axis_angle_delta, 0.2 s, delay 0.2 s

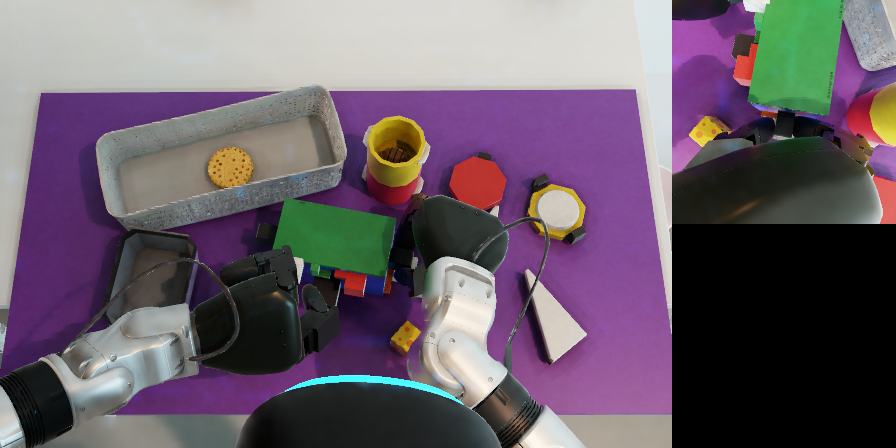R 302 -29 37, -1 50 -86, 100 5 1, 15, tips -30 73 133, -28 95 125, -56 41 57. L 250 82 79, 71 -14 -69, -14 -99 5, 30, tips 3 64 132, 5 101 135, 44 42 57. Camera 13 6 855, 37 4 -93, 8 -100 -1

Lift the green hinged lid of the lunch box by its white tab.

right position: 0.1 -0.1 0.0; rotation: -0.62 -0.56 -0.55 0.3; gripper: 0.0; thumb: 0.0 0.1 0.0
left position: 1.5 0.2 -1.1; rotation: 0.74 0.60 0.30 1.2; gripper: 3.6; thumb: 0.0 0.1 0.0; index: 0.0 -0.1 0.0
